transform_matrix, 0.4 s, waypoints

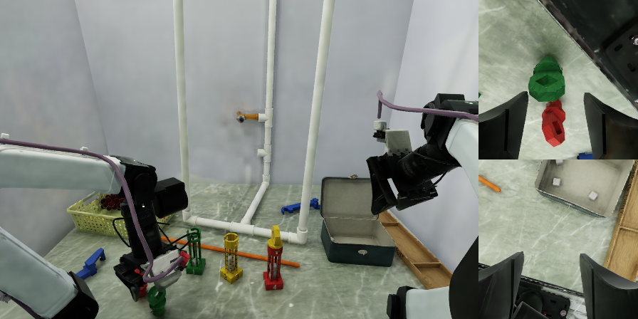R 184 -315 233, 65 19 -74, 29 -96 1, 56. L 97 188 75, -23 -20 -95, -74 67 3, 56. Camera -321 -11 520, 94 3 -35, 3 -100 0
right matrix: 0.705 0.288 0.648 0.184 0.220 -0.958 0.186 -0.315 0.674 0.012 -0.739 0.233; gripper: 0.056
left matrix: -0.633 -0.739 -0.228 0.097 -0.712 0.673 -0.203 0.188 0.304 0.034 -0.952 0.075; gripper: 0.056

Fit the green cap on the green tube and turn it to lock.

left matrix: -0.636 -0.743 -0.207 0.103 -0.706 0.669 -0.233 0.181 0.312 -0.002 -0.950 0.053
